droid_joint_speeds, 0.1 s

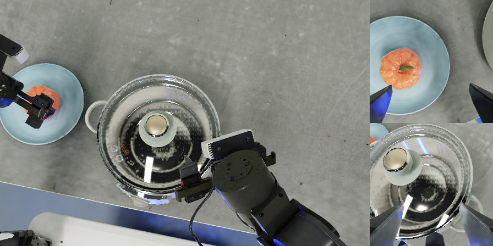R joints 54 77 70 -41 6 25, 241 -13 210, 44 48 -76, 50 -83 -24, 63. L joints 14 86 76 -71 12 33, 294 337 142, 17 -17 -97, -34 -93 10, 86. Camera 149 3 791, 24 5 -97, 19 -98 0

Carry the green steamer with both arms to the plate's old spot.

[-0.25, -0.27, -0.07, -0.69, -0.05, 1.27, 0.27, -0.23, -0.69, -0.25, -0.14, 0.56, -0.96, 0.00]
